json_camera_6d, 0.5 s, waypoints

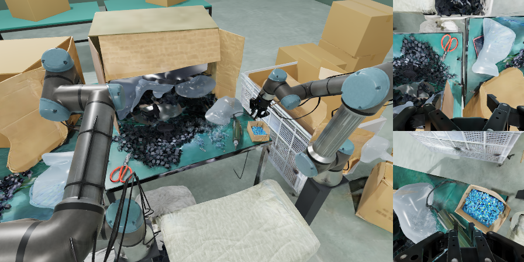R 323 -85 1406, -19 57 80, 59 72 -37, 24. L -440 -83 972, -18 37 91, -93 23 -28, 87. Camera 1005, 0 -75 -66
{"right": {"position": [0.323, -0.085, 1.406], "rotation": [0.786, -0.405, 0.468, 0.590, 0.718, -0.369], "gripper": 0.024}, "left": {"position": [-0.440, -0.083, 0.972], "rotation": [0.313, 0.902, -0.298, -0.932, 0.231, -0.280], "gripper": 0.087}}

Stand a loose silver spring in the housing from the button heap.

{"right": {"position": [0.157, -0.020, 1.410], "rotation": [0.097, -0.903, 0.419, 0.951, 0.209, 0.229], "gripper": 0.024}, "left": {"position": [-0.440, -0.083, 0.972], "rotation": [0.313, 0.902, -0.298, -0.932, 0.231, -0.280], "gripper": 0.087}}
